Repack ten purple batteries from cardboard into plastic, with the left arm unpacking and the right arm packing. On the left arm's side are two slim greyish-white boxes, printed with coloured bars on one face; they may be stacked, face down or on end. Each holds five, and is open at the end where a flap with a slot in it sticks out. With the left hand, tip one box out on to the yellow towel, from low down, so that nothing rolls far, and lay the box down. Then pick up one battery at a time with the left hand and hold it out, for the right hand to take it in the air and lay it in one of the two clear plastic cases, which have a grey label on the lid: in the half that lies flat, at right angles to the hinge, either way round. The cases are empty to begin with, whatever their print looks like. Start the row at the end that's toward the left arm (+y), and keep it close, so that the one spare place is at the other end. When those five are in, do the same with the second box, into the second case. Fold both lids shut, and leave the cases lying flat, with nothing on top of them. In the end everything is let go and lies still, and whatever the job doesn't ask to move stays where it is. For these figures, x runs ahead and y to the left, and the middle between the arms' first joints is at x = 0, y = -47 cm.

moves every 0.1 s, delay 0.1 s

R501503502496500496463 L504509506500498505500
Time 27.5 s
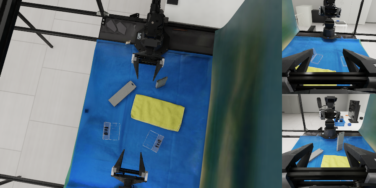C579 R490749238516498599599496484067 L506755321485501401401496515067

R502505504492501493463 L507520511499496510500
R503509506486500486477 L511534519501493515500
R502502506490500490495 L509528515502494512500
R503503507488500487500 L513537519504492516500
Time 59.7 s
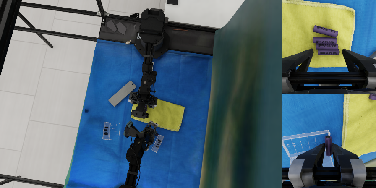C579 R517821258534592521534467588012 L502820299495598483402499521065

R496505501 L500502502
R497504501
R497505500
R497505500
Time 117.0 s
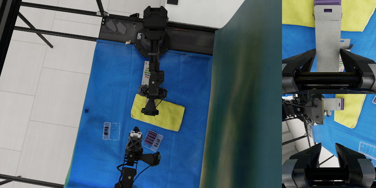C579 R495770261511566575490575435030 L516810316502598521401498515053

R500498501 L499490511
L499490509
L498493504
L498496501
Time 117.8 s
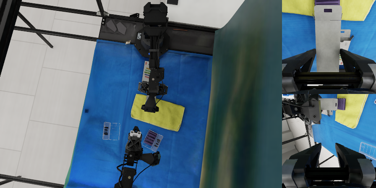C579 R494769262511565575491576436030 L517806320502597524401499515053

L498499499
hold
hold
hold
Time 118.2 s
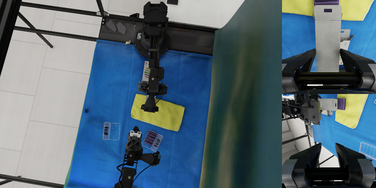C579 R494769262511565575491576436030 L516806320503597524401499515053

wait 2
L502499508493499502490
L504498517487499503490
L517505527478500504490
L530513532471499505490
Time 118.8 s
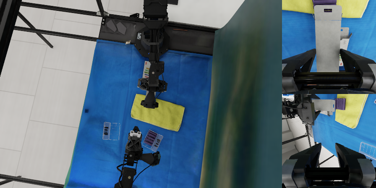C579 R494769262511565575491576436030 L516806324500599513401498517053

L536520530470498505490
L536524527472496504490
L524529518482496503490
L515531511490495502490
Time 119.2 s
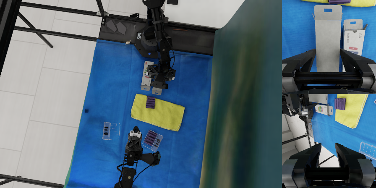C579 R494769262511565575491576436030 L527812334494597478402498519053

L505528506497497502490
L503524504500497501490
L502517503502498501490
L501511503
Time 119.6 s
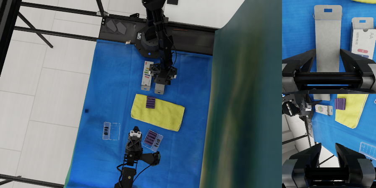C579 R494769262511565575491576436030 L529819335494595471401499517053

L501507504
L501506504
L501506504
L501506504
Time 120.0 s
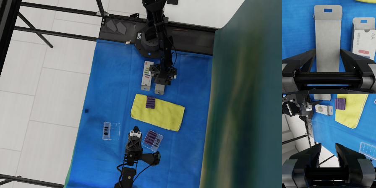C579 R494769262511565575491576436030 L529820335494595471401499517053

L501504503
L501502502
L501502502
L501501501
L500501501
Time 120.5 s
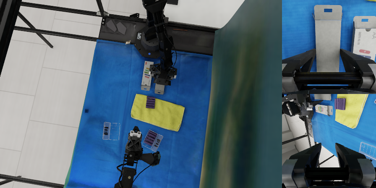C579 R494769262511565575491576436030 L530821336493596472401498516053

L500500500
hold
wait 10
L501500500500500500514
L500500501500500500514
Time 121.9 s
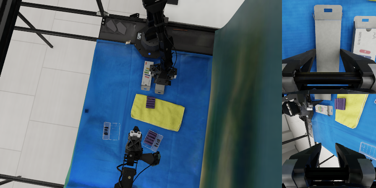C579 R494769262511565575491576436030 L530821336493596472401498516055

L500499499499500500510
hold
L501499498
hold
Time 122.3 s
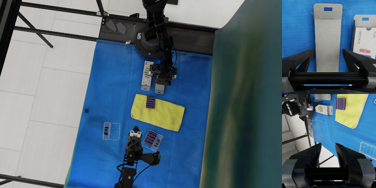C579 R494769262511565575491576436030 L529821336493596473401497516065

hold
L500488499
L500477499
L496467489500500499500
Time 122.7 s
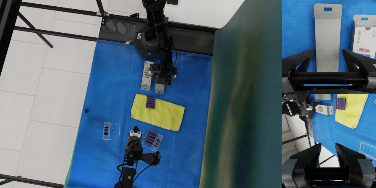C579 R494769262511565575491576436030 L529820337493596473401497516065

L493462478501500499500
L482472460502502499500
L475483448503503498500
L470491441504504498500
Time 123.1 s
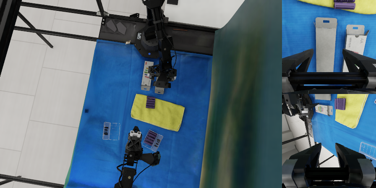C579 R494769262511565575491576436030 L526810329494597476401497513065

L469494440504503498500
L475499450503502499500
L480503460502502499500
L489507475
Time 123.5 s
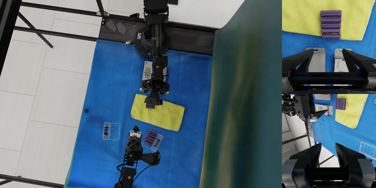C579 R494769262511565575491576436030 L516811311495599484401497514065

L493510486
L496505491
L497499492
L497497494
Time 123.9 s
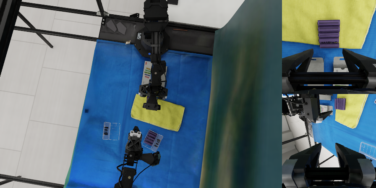C579 R494769262511565575491576436030 L516815309495599484401497514065

L497496495
L497496495
L497496494
L497496496
L497497496
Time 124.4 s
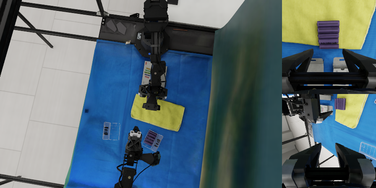C579 R494769262511565575491576436030 L515815308495599484401497515065

L499497497
L500498499
hold
hold
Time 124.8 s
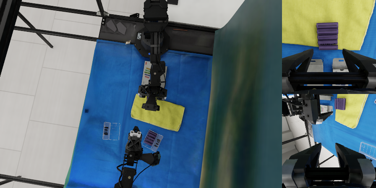C579 R494769262511565575491576436030 L515814308495598483401498515065

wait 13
L500510502
L500519505500498500500
L500524506
L500523506
L499517506
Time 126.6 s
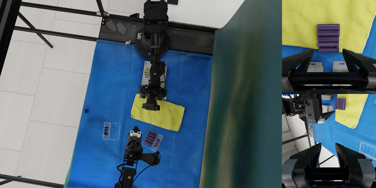C579 R494769262511565575491576436030 L515817307496598481401498514065

L499512506
L499508506
L498508506
L498507506
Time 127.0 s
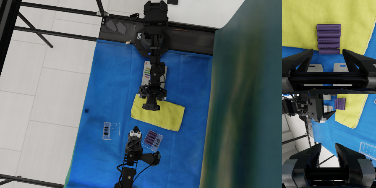C579 R494769262511565575491576436030 L515819307496598480401498514065

L499507506
L498505504
L498504502
hold
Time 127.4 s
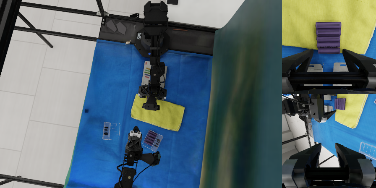C579 R494769262511565575491576436030 L515820308496598482401498514065

hold
hold
hold
hold
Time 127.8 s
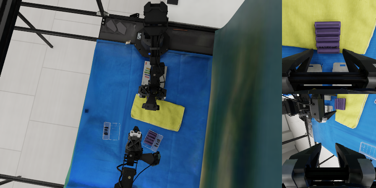C579 R494769262511565575491576436030 L515821309496598482401498514065

hold
hold
hold
hold
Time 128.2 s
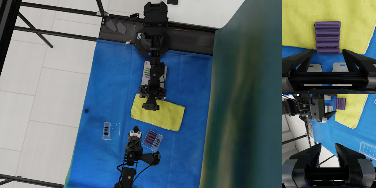C579 R494769262511565575491576436030 L515821309496598482401498514065

hold
hold
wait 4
L501500501500500499476
L500499500500500500476
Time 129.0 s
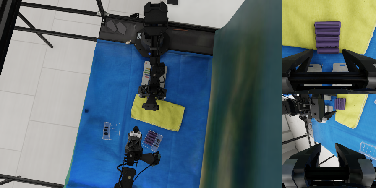C579 R494769262511565575491576436030 L515821309496598482401498513061

L500499500500500500486
L500499500500500500494
L501499500500500500494
L500499500500500500494
